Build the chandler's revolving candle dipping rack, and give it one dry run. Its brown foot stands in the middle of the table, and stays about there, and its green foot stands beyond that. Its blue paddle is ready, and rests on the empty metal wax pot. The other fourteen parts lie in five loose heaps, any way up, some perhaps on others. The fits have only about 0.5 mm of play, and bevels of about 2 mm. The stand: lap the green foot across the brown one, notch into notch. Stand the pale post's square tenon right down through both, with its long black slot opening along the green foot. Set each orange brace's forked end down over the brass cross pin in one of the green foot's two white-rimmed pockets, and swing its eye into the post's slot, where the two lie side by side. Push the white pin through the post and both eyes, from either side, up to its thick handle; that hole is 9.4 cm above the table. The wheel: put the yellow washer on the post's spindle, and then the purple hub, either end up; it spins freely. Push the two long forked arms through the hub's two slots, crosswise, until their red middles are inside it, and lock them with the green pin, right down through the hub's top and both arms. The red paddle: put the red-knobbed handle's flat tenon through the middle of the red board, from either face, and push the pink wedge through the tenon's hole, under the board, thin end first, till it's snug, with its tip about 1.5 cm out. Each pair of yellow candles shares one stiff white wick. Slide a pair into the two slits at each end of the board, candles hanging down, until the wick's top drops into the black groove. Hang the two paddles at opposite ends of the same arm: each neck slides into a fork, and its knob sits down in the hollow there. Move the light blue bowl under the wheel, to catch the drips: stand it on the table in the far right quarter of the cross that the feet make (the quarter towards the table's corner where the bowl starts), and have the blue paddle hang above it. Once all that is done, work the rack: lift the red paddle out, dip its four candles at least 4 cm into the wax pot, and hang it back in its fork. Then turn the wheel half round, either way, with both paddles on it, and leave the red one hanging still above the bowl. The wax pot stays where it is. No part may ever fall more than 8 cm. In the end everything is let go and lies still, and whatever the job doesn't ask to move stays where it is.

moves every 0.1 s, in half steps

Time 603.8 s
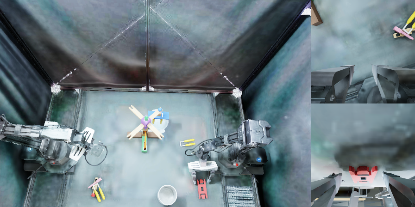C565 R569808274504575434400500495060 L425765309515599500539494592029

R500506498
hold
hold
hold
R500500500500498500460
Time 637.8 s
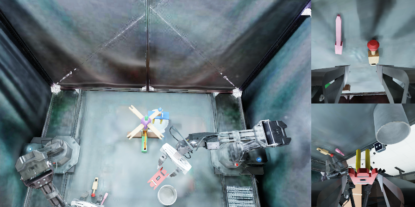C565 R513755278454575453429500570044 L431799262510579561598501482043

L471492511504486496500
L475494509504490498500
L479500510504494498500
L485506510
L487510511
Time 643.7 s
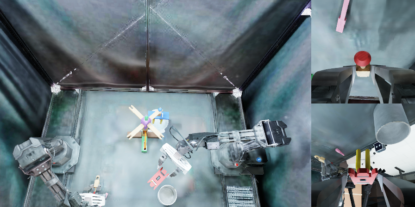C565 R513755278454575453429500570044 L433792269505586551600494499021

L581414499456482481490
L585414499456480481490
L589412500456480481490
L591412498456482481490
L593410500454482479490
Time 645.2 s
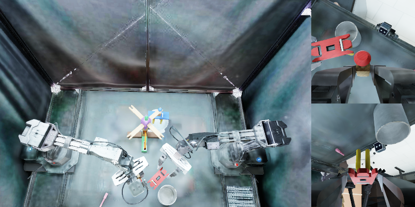C565 R513755278454575453429500570044 L489746272533590471583488555021

L588430504458482479490
L580440503460482479490
L570446504464484480490
L556454502472488483490
L548466501475490485490
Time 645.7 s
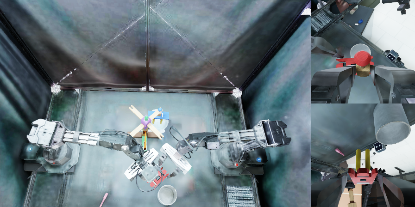C565 R513755278454575453429500570044 L502739273545577454574496567021

L540472500477490485490
L536476504479490486490
L526484505487494489490
L516496504493496493490
L512502503494498495490
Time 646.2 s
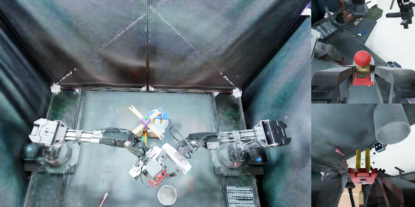C565 R513755278454575453429500570044 L507737273551569449571500570021

L508504501496498496490
L508506503496498496490
L508504505497498494490
L508498505
L506488505
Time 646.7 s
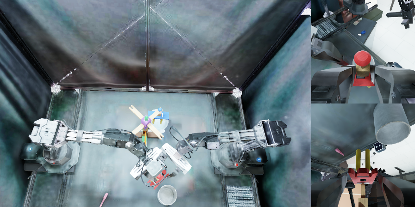C565 R513755278454575453429500570044 L508740273551568448571500571021

L506488505
L506484505
L506486505
L504488502
L502490502
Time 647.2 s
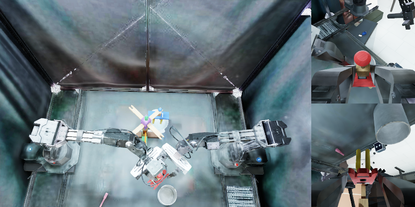C565 R513755278454575453429500570044 L509740273553567448570500571021

L500490500
L500492500
L500494500
L498494500
L498494500
L498494498
L500494500
L500494500
L500494500
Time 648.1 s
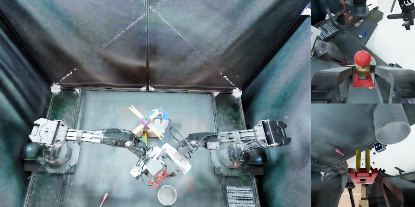C565 R513755278454575453429500570044 L509739273553567448570499571021

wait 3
L500506500
L500512500502500498490
L500516500504500498490
L498518498
L496514498
L496512496
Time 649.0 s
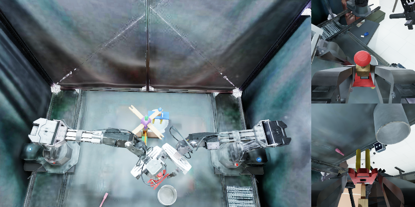C565 R513755278454575453429500570044 L509740274555567449570497572021

L496510496
L496510496
L496510496
L496510496
L496508496
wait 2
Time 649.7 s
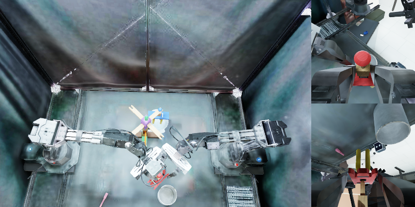C565 R513755278454575453429500570044 L509741274554567449570498571021

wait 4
L500504498
L500510498
L500514498
L502518498
L502518498500498504490
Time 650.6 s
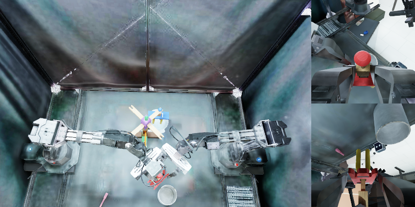C565 R513755278454575453429500570044 L509743273554567449570497571021

L502520498
L502522500
L502526500
L504528500
L504524500
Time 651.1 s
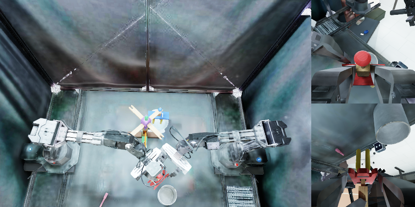C565 R513755278454575453429500570044 L509745273554567450570497572021

L504526500
L504532502
L504532502
L504530504
L504530504
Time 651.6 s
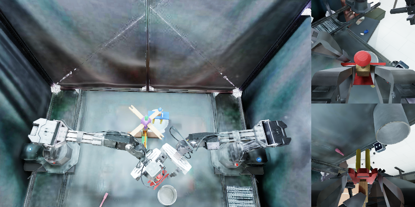C565 R513755278454575453429500570044 L509747273555567450570497571021

L504518502
L502510500
L500506500500500502490
L500502500
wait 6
L502502500500500500514
L502502500500498500511
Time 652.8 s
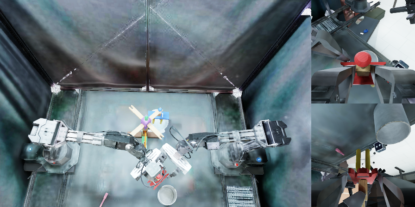C565 R513755278453575453429500570044 L508748273554567450570497571027

L502502500500498500508
hold
hold
hold
L493494505
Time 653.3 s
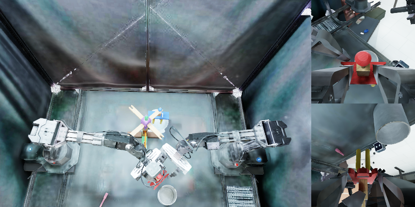C565 R513755278454575453429500570044 L509748273554567450570497571031

L487486511
L473474521500502500500
L460464530500504500500
L445490524502514500500
L436516513504524500500
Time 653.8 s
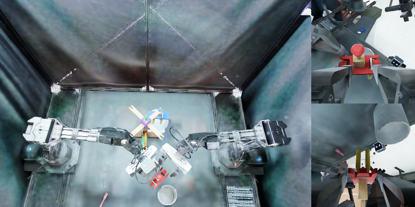C565 R513755278454575453429500570044 L502745276551568447575496566031

L432540496504530502500
L431552488504532504500
L443544490502526504500
R497502510500494500490 L443546492502526504500
R496502518500490500490 L441548491502528502500
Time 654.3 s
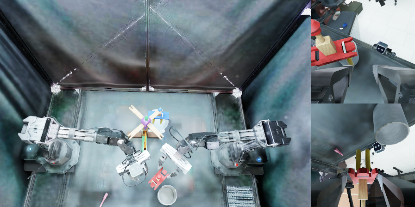C565 R514755279455575452427500569044 L490755273536571439588495547031

R493500523500490500490 L445544492502526502500
R492498535498484500490 L443546490502526504500
R489496543498474502490 L439552489502530504500
R489496545498476502490 L443546488502526504500
R491496547498476500490 L441548485502528504500
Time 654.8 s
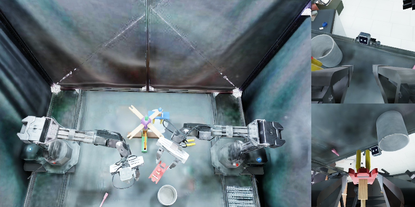C565 R512755287463575445417500556043 L479766271522573435596495527031

R490492549498472502490 L436552483504530504500
R491492547498476502490 L439548483502528504500
R491494541498480502490 L438550483502530504500
R494494534498480502490 L435558485503532506500
R493494527498484502490 L438554483503528506500
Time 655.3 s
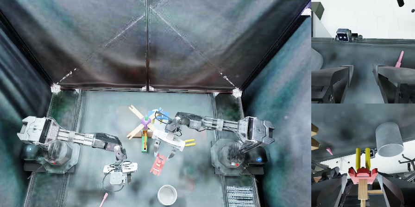C565 R511755296473574439409500540043 L468775267508575434600494505031

R494492517498492502490 L436560483503530508500
R495494508 L432566482503532508500
R498494502 L435562485503528508500
R498494502 L433562484503530508500
R498492502 L431564484503532508500
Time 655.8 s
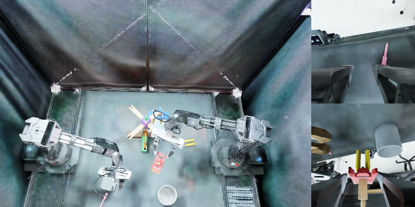C565 R511755297475574438408501538043 L457785264493577436598494482031

R498494500 L437558485505530509500
R498494502 L441556487503526508500
R498496502 L449552490503520508500
L455546493503516508500
L458540493503514508500
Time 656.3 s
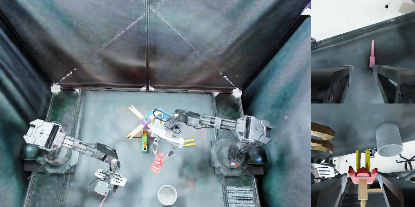C565 R511755297474573437408500538043 L448794261481578440594497466031

L462534494501512506500
L468532496501508506500
L472530497501506506500
L476528497499504508500
L476526495499504508500
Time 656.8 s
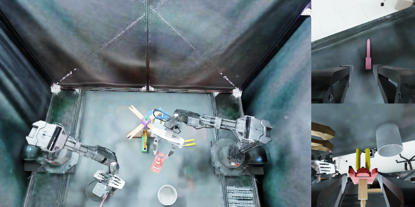C565 R511755297474573437408500538043 L446798260479579442592497462031

L476526497499504506500
L476524497499504506500
L478518498501502508500
L480514502501500508500
L482512502499502506500
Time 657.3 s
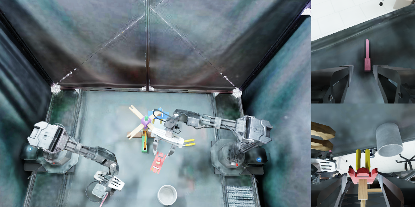C565 R511754297474573437408500538043 L445800259478579442592497460031

L481512504499500506500
L482512502499500508500
L486508502
L492504501
L496502502
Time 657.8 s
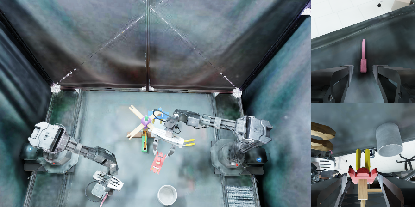C565 R511755297474573437408500538043 L443801259476578442592500460031

hold
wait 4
L500506500
L498510496
L498512496
L498512496
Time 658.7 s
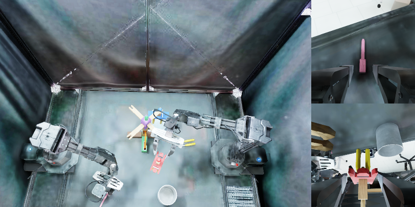C565 R511754297474573437408500538043 L443803259475578442592500461031

L497514494
L499512494
L497514492
L497514490
L497512492
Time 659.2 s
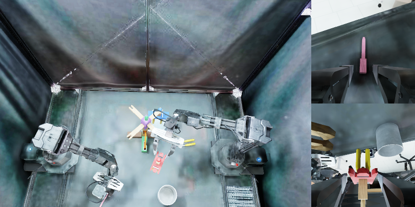C565 R511754297474573437408500538043 L443806258475578442592500461031

L497512492
L495514491
L495514491
L495512491
L495510491
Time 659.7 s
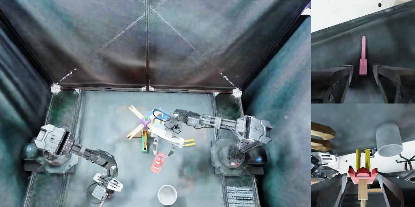C565 R511754297474573437408500538043 L442808257476577442592500461031

L497508494
L496504496
L496502496
L498500496
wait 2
L496502498
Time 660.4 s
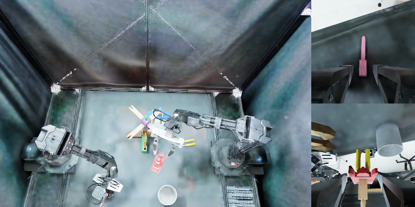C565 R511754297474573437408500538043 L442809257475578442592500461031

hold
hold
L500500500502500500469
L500500500500502500469
L500500500500500500483
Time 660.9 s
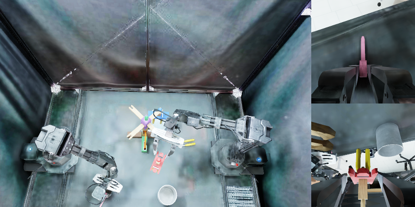C565 R511754297474573437408500538043 L442809257475578442592500460011

L500500500500500500490
L502498500500500500490
L502498500500500500490
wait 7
L502486500
L504472500
L508450501500496498490
L511432505498492496490
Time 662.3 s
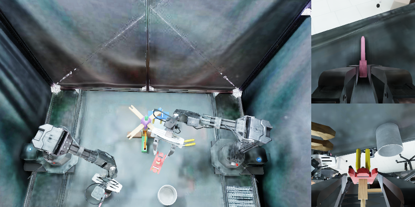C565 R511754297474573437408500538043 L441805257474578442592502461011

L520426516499478494490
L529428527496466496490
L536430540496458496490
L533436546496454498490
L533440548496454498490
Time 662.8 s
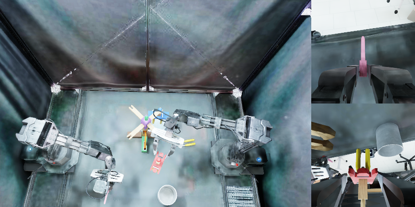C565 R511754297474573437408500538043 L448790263492577437599499487011

L537442548494452497490
L540444553494452495490
L540444555496452496490
L542446557496452498490
L544448557496452498490
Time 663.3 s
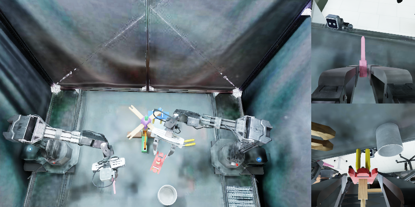C565 R511754297474573437408500538043 L456778274516575436597499523011

L546446557496452496490
L552442558497452494490
L552442560497452494490
L552444560499452494490
L552448560499452492490
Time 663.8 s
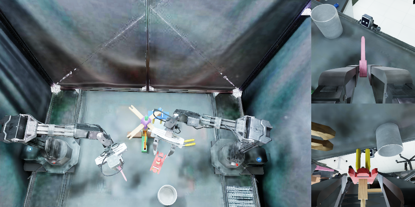C565 R511754297474573437408500538043 L464769285535574443585500553011

L552450560499452492490
L550454560499452492490
L548456558499452492490
L546462555499452492490
L543466551499456492490
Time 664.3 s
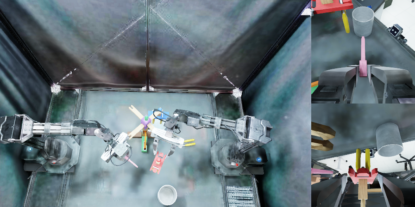C565 R511754297474573437408500538043 L473762297556573460558501582011

L534474538501470492490
L533478530501476492490
L534480524501476494490
L534484520501478494490
L527490511503488494490
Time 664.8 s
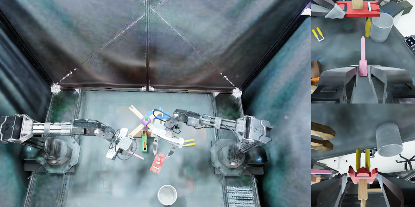C565 R511754297474573437408500538043 L478759302563572470542501591011

L524492505502494496490
L524494499
L527494497
L527492497500498496490
L527492497
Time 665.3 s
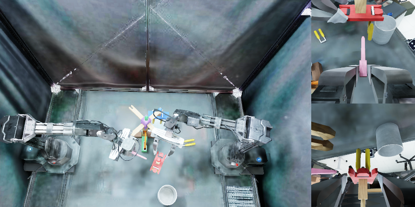C565 R511754297474573437408500538044 L481759302564572472540501592011

L522492498
L514494500
L514494504
L512494501
L512494503
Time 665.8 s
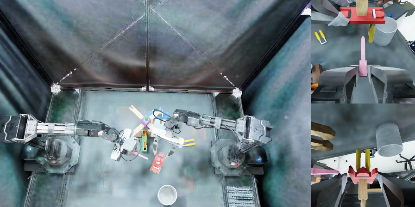C565 R511754297474573437408500538044 L483759302565571472540500592011

L506496501
L504496500
hold
hold
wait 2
L508502497
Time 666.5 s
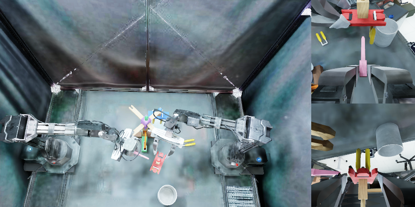C565 R511754297474573437408500538044 L484758302565571473539500592011

L515498494500498498490
L517498492
L517500492
L517500494
L517500496
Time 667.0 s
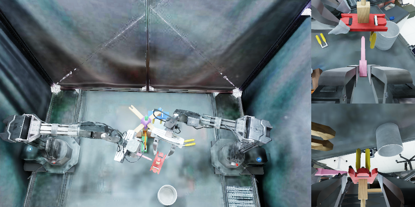C565 R511754297474573437408500538044 L487758300566570473538499592011

L513498493
L506498497
L502498498
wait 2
L504498498
L508500499
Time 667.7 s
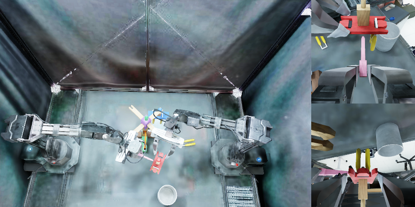C565 R511754297474573437408500538044 L489758299566570473538499592011

L511498495
L511498495
L513498495
L515496494
L513498493
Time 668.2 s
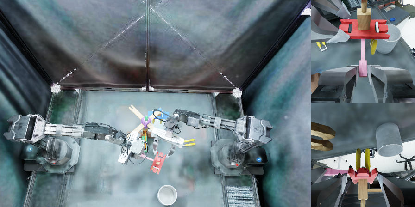C565 R511754297474573437408500538044 L491758298566570473538500592011

L513496493
L515498496
L515498496
L515496494
L515496494
